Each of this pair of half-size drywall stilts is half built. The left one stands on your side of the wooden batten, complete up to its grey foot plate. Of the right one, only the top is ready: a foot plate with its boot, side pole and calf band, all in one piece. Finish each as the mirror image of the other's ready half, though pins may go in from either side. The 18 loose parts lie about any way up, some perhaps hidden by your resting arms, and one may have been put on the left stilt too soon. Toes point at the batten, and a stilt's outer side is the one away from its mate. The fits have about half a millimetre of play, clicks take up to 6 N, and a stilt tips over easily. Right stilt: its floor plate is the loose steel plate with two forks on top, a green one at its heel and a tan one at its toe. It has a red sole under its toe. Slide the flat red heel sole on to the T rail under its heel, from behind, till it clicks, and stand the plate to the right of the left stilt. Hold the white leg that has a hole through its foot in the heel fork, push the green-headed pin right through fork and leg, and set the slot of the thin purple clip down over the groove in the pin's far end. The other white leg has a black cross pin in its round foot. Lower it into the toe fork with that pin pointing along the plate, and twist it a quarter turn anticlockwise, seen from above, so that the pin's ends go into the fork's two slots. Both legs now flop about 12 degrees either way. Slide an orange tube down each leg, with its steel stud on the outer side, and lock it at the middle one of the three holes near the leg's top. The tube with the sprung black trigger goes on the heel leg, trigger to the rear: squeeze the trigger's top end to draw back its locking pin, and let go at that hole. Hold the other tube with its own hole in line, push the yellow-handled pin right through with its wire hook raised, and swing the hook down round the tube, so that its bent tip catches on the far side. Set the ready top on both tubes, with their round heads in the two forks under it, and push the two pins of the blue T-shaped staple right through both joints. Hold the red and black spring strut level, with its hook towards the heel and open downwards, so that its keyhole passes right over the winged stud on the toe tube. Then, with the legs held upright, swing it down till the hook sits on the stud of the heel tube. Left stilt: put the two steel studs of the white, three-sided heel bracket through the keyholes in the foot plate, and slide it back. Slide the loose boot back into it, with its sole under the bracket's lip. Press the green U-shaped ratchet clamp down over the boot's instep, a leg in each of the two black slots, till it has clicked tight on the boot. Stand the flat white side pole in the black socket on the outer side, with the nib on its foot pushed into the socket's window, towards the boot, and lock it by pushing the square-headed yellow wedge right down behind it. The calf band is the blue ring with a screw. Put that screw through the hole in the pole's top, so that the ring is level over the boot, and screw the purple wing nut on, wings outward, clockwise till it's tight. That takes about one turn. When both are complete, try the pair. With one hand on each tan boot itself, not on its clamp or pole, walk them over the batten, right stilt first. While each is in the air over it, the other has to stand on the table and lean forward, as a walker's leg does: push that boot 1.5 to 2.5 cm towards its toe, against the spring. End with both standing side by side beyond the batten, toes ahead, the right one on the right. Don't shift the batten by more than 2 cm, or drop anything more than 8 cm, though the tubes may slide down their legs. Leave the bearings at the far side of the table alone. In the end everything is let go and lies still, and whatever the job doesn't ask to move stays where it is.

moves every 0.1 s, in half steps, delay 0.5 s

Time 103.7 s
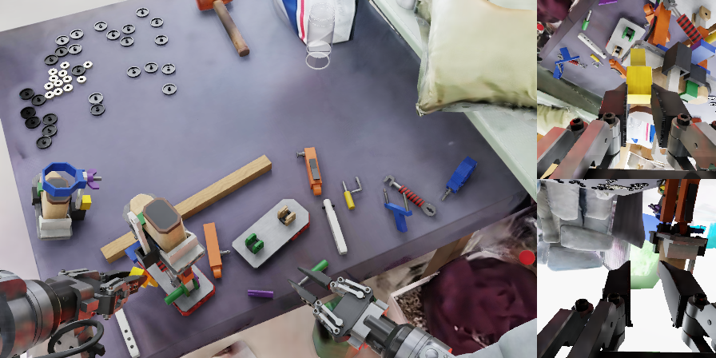C557 R509706339424517563438511422025e634638312 L454688329541574553411521540019e389613208

L483502543506530516490
L503506546504518509490
L509510537
L518510527e509490537
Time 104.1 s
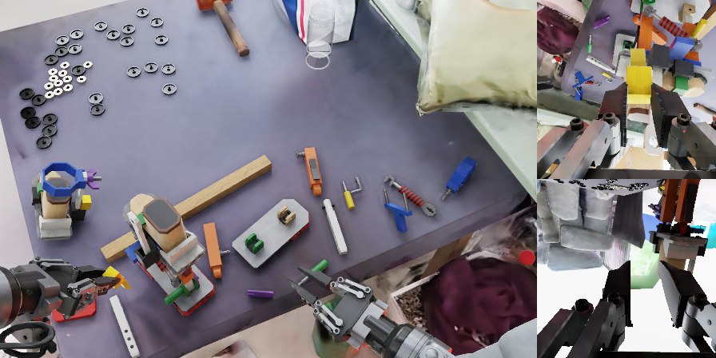C557 R509706339424517563438511422025e634638312 L445687328544577546421508561019e390606211

L516504525e509488531
L512504519
L508504517
L511504513
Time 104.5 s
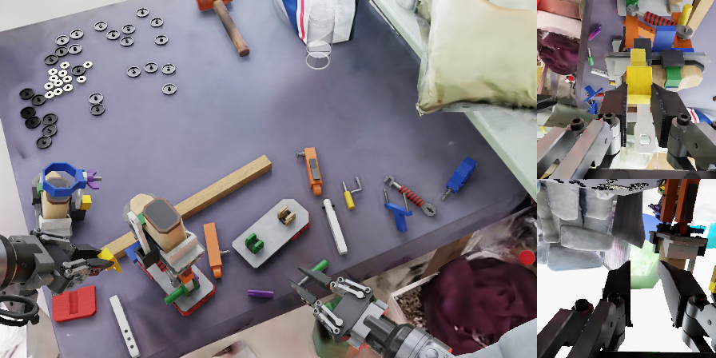C557 R509706339424517563438511422025e634638312 L443688336544580541432500573019e392602221

L511502515
L511502515
L511504515
L508502508
